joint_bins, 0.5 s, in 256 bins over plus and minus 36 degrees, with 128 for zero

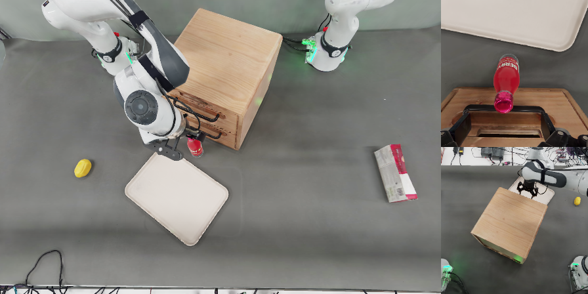R joints 39 26 -5 -94 16 109 55, 486 408 208, -25 11 -96, -42 -91 1, 88. Camera 813 540 939, -34 -2 -94, 2 100 -3

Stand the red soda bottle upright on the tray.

128 137 128 126 129 138 126 128
